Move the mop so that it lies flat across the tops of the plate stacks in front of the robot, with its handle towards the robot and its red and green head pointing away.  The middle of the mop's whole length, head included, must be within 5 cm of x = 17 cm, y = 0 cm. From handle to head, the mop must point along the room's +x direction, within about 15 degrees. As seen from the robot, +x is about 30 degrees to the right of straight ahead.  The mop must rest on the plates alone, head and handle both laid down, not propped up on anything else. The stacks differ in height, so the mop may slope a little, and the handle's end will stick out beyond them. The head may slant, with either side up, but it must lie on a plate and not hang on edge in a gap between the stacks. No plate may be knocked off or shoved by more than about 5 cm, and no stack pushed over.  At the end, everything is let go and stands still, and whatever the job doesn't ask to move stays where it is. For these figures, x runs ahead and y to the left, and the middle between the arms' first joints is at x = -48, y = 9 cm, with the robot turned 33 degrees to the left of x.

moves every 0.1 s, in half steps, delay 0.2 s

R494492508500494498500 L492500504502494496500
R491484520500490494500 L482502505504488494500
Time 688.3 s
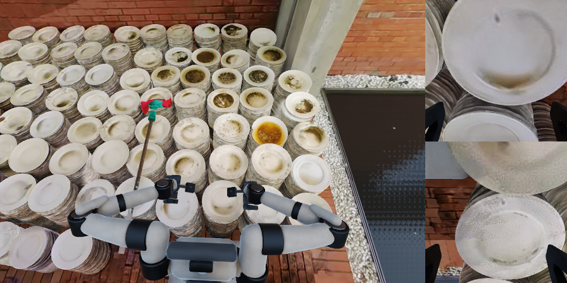C557 R542787350500600499505501600089e593699296 L451785359500600505495505400089e393699304

R482472535502482490500 L464504508506476490493
R476466545501478486500 L462506504505470486493
R470462549501474486495e466472550 L454508506507468486492e493470466
R470462551501474486495e462468548 L456510504507470484500e497466466
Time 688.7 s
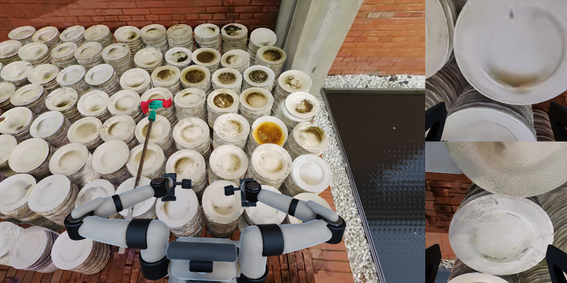C557 R538784355506600498494502600089e590698301 L446783363506599511511511401082e392697301

R474460551503476484495 L451504514511468485494
R472464549503474484500 L449498522513468487500
R472468547501474486500 L452510510507468486494
R472470547499476486500 L450516508507468484500
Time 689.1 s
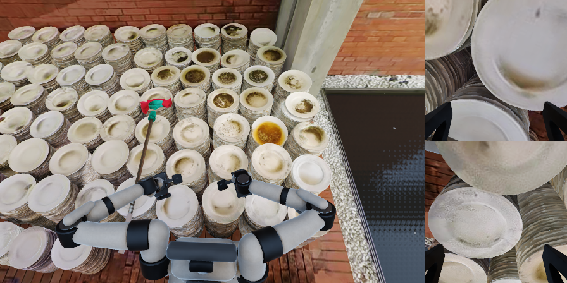C557 R532777365517599501476503597082e583694310 L438782366515596522533516407075e390692295

R474470549501476484495 L450514512509468486494
R472472547501476484495 L448512510509466486500
R472472547501476486500 L452514510507466484494
R472474547501476486500e455472528 L450516510507468486500
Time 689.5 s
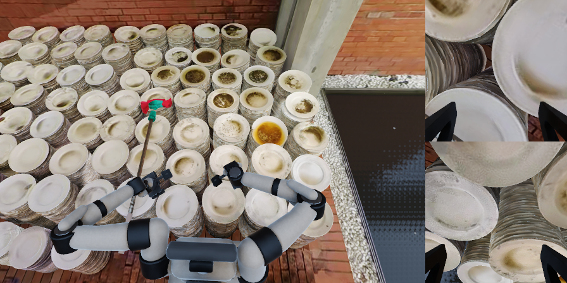C557 R528773373525597504461506592078e577692316 L431784369520593531552516416068e390690291

R474476547501476486500e451468526 L450516512509468486494
R470472549503474486500 L452518510509468486500
R468476547501474486494 L450520508507466486494
R472480547501476484494 L452522508507466486500
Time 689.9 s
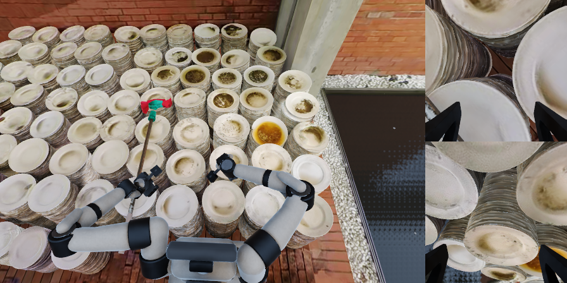C557 R521769383534594510444511582077e568688323 L421785374522587544574515434060e389689289

R474480547501478484500e447480522 L452526506507468486500
R470478549501476486500e443474519 L452526504507468486500
R468478549503474486500 L452528504507468484500
R468484545501476486500 L452528506507468484500
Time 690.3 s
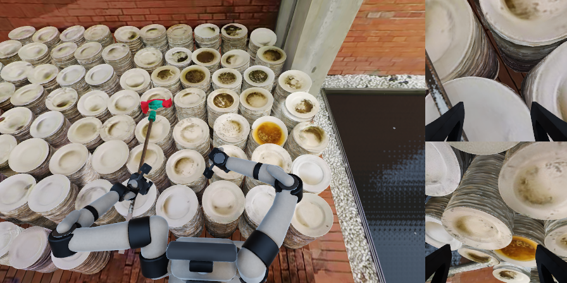C557 R516766393542589517432519571071e559687327 L413787378521581556588509454056e389690289

R470488545501476486500 L452530506507466486500
R472490545501476486500e447492514 L456530504507468486500
R481492527502486492500e458486506 L478526497504482490500
R481488525502488494500 L478526495502484492500
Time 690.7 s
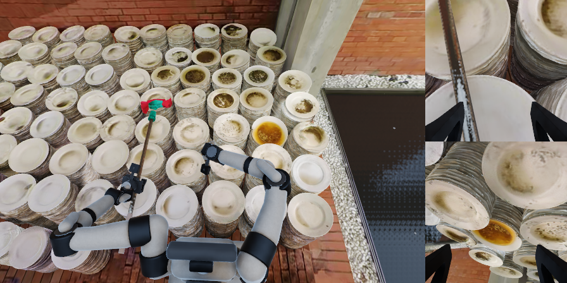C557 R510765401546585525422526557071e550686331 L403790382516574566597501476056e389693290

R483490529502486492500 L474522501504480490500
R485494531502488492500 L472524501504480492500
R485496519502492496500 L484520497502488496500
R489496515502492496500e472490499 L488518497502490496500
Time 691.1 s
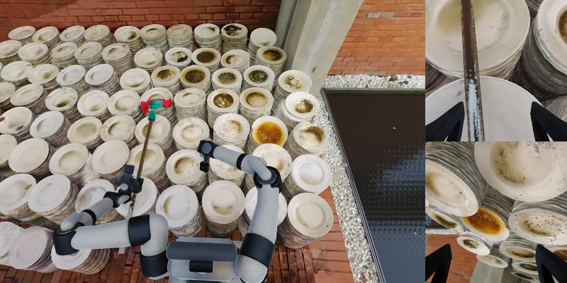C557 R508764405549583528419530551071e544685332 L399793383513571569599496486056e388695291

R493496516502492496500e470488499 L486516497502490496500
R493492516502494496500 L484516497500490496500
R491492514500496498500 L488516497500490496500
R492492510502496498500 L490512498502492498500
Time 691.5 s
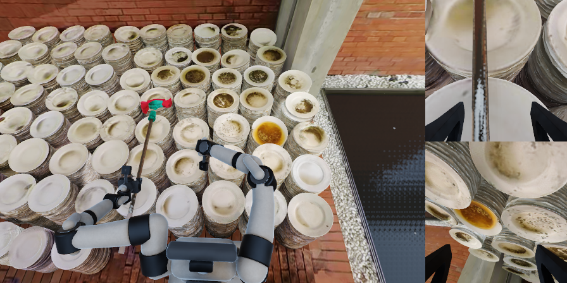C557 R506765408549581531417533546071e539685333 L396795383510569571599493492056e388697292

R494492510502496498500 L490514496502494498500
R495494512502496498500 L488514497500494496500
R495496514502496498500e478494499 L488514495500492496500
R496496510e482492497 L496510494
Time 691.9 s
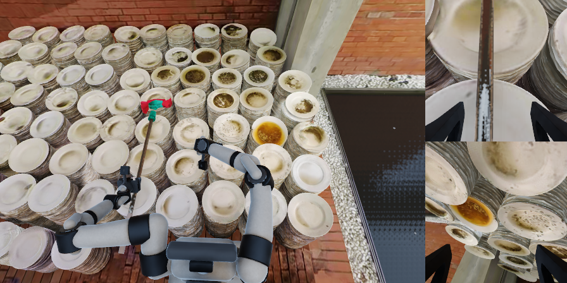C557 R504764410550580533417534543071e537685333 L394796384508568573600491497056e388699292

R498494502 L500510494
R500494502 L498508494
R500494504 L498508492
R502494502 L498508492
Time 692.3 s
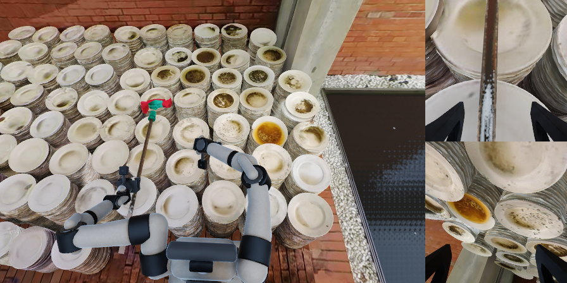C557 R503764411549580534416534542071e535685333 L394796385508567574599489499056e388699292

R502494502 L498508492
R502496502 L498508492
R500496502 L498508492
R500496502 L498508492
R502496502 L498506494
R502496502 L498504496
R502496502
R502496502
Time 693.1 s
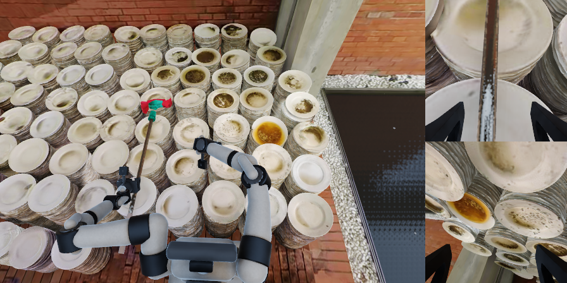C557 R503764411549580534416534542071e535684333 L394797384508567574599489499056e388699292

R502496502
R500496502
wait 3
L498504502500500500491
L496510502500502500491
L498512504500502500495
L504512506
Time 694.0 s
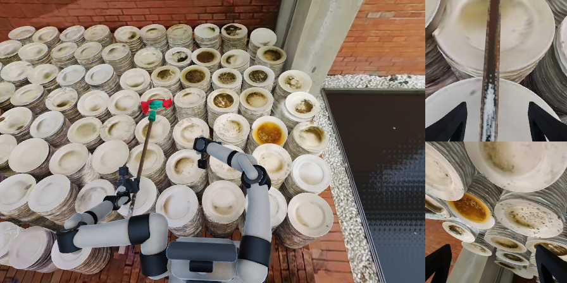C557 R503763411549580534416534542071e535684333 L393797384507568573599490500049e388700293

L506508508
L504508508
L502510508
L504506506
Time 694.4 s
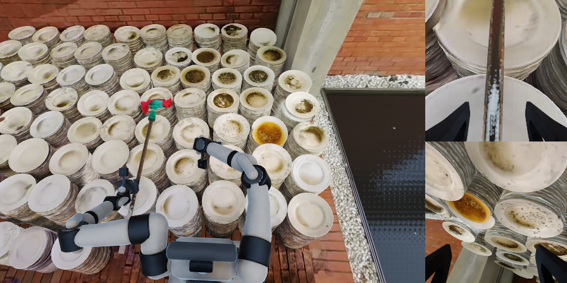C557 R503763411549580534416534542071e535684333 L392800384507568573599490501047e388702294

L504504506502504500500
L502506506
L502510508
L504510508
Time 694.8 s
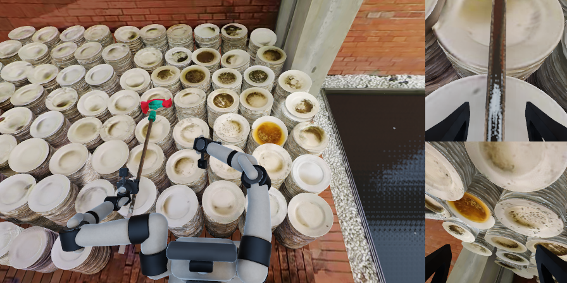C557 R503763411549580534416534542071e535684333 L391802385507568573600490500047e388703294

L504508508502504498500
L502508508
L502510506
L506506506
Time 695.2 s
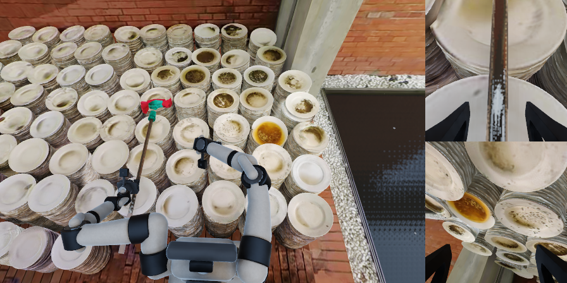C557 R503763411549580534416534542071e535684333 L391804386507568573599490499047e388705295

L508506504
L504506504
L504510504
L506510504
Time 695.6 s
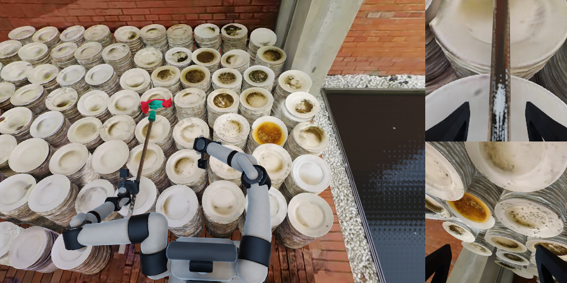C557 R503763411549580534416534542071e535684333 L391806386508568573599490499047e388707296

L508510504
L506508504
L504508504502504500492
L506508506502504500492
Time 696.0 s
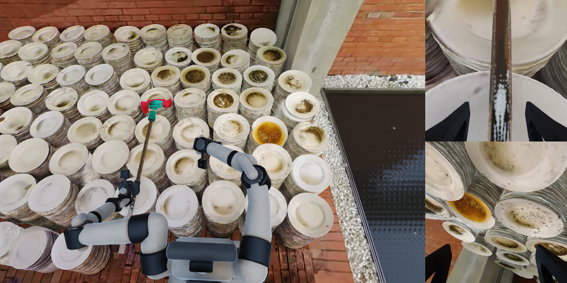C557 R503763411549580534416534542071e535684333 L391808386508568573599489499047e388709296

L506510504
L506506504
L504506504
L504508506
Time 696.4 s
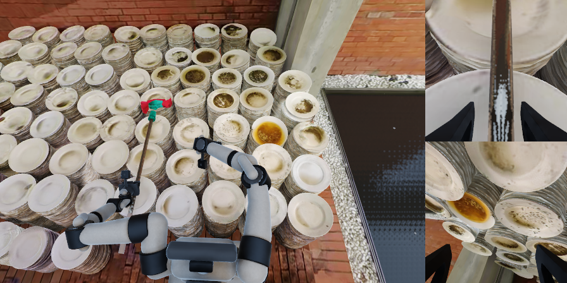C557 R503763411549580534416534542071e535684333 L391810386508567573599490498039e388710297

L506508504500502500495
L508508502500502498495
L506508504500502500495
L504508504
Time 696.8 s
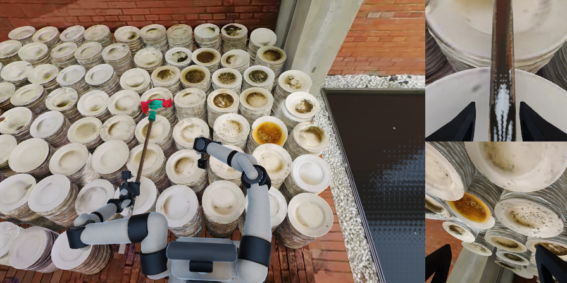C557 R503763411549580534416534542071e535684333 L391812386508567573599490498034e388712297

L506508504
L504506504
L504506504
L506506504
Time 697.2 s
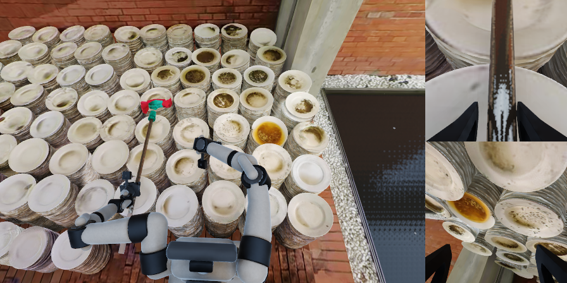C557 R503763411549580534416534542071e535684333 L392814386508568573599490498032e388713297

L504508504
L504508504
L506512500
L510514498
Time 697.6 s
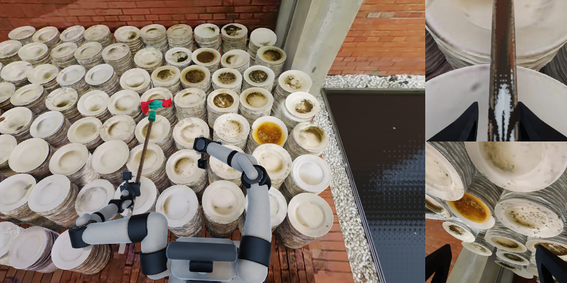C557 R503763411549580534416534542071e535684333 L391814386508567574600490498032e388714298

L500500500500500500500
hold
hold
hold
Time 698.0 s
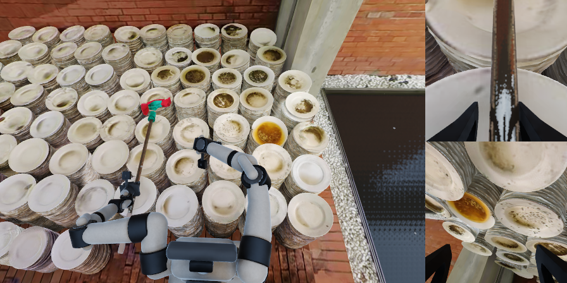C557 R503763411549580534416534542071e535684333 L391814387507567574600491498032e389714298

L502504500
L502506500
L502506498500500500468
L502506498500500500468
L496504494498500500479
L498502496500500500479
L500500498500500500478
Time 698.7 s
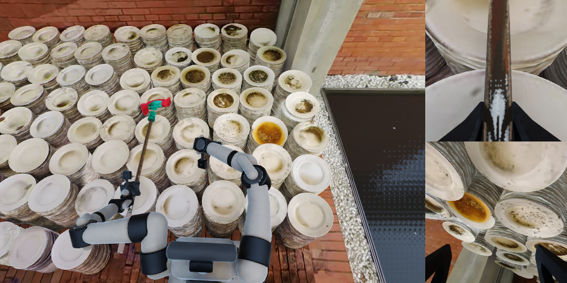C557 R503763411549580534416534542071e535684333 L391814387508566575600490498022e389714298

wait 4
L500492496
L500482498502500500490
L498462498504500500490
L502448504508500498490
L509422512512500495490
L515402519516502491490
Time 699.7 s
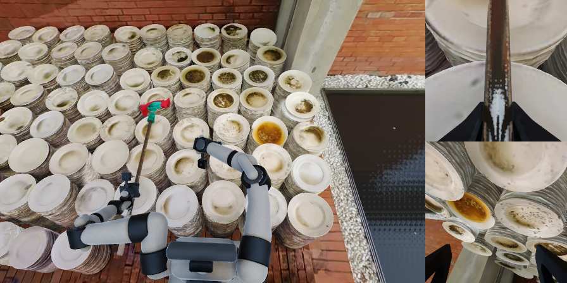C557 R503763411549580534416534542071e535684333 L392812384509567574599489498022e388711296

L525386531521504487490
L532384537521506483490
L539402528517506481490
L543420518513506481490
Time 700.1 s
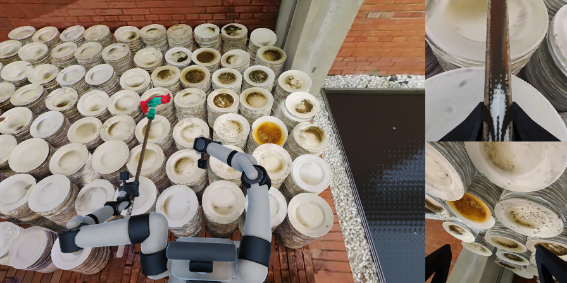C557 R503763411549580534416534542071e535684333 L397797383516562577598480496022e388701292

L537436516511506483490
L529442521511506485490
L521450523512504491490
L519460521510504494490
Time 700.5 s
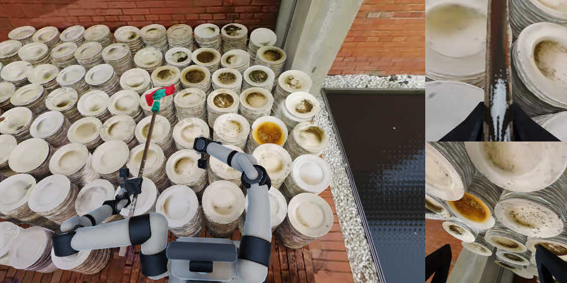C557 R503763411549580534416534542071e535684333 L403790382525558578595469493022e388695289

L513468519508502496490
L509470520508502498490
L505472520508502500490
L505472520508502500490
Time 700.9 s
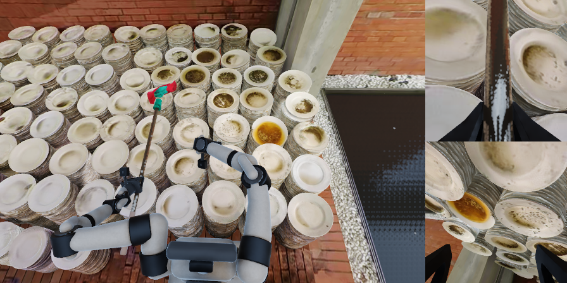C557 R503763411549580534416534542071e535684333 L406787383528556578594466492022e388694289

L505472520508502500490
L505472520508502500490
L505472520508502500490
L505472520508502500490
L505478516508502500490
L503486512
L500492508
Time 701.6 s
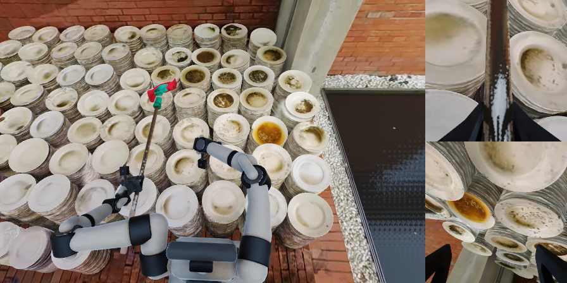C557 R503763411549580534416534542071e535684333 L406785384528555579593466490022e388693288

L500494506
L502494506
L502494506
L500494506
L500494506
L500494506
L500494506
L502494506
L500494504
L500496504
L500496504
L500496504
L500496502
L500496504
L510496506502500498490e500502502
L538498510504500492490e500512508
L579500517503502484490e503522518
L627504518503506476490e505532532
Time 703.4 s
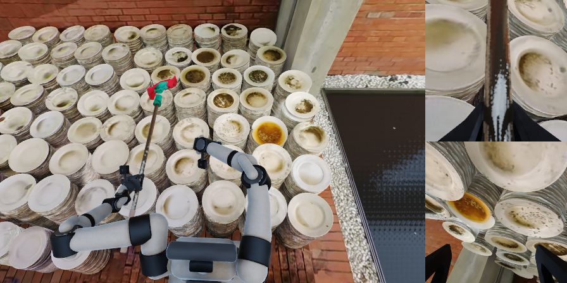C557 R503763411549580534416534542071e535684333 L407784385528553580593465490022e389694290

L661500519503510474490e512536546
L683488518505514476490e521532557
L697480509503518478490e529524569
L702478489499524484490e539514574
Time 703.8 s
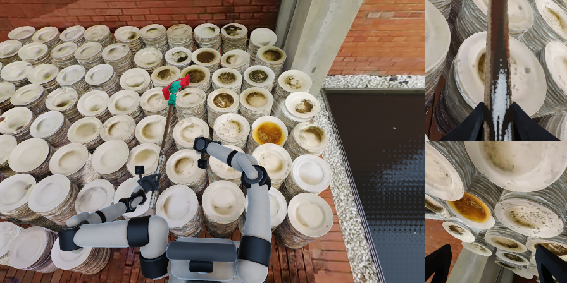C557 R503763411549580534416534542071e535684333 L436786386540547578585449487022e391699297

L693482469498528492490e547502578
L670488452498530498490e555490576
L642494444498530506490e559480569
L606500443501528512490e559474557
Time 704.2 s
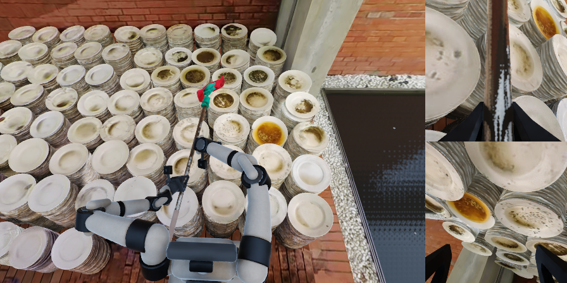C557 R503763411549580534416534542071e535684333 L469785381555546570578443476022e398701309

L574504451501524514490e552474546
L546504464503518512490e541476532
L523502481502510508490e527484519
L508500496e512494507
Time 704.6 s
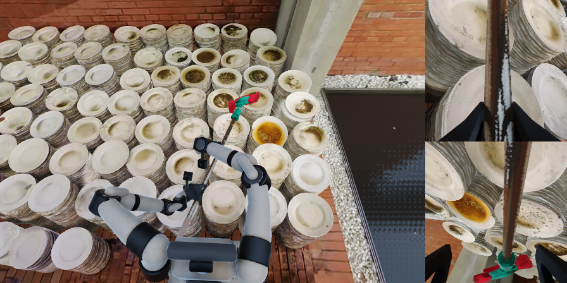C557 R503763411549580534416534542071e535684333 L489786369563551558577447464022e408697320

hold
L496504502
L498504500
hold
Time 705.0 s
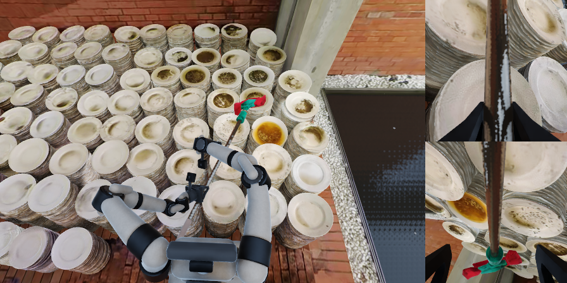C557 R503763411549580534416534542071e535684333 L491785368564552557577449461022e411695321

hold
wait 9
R508526496494502502493
R514550491490504504493
R517568487486504507490
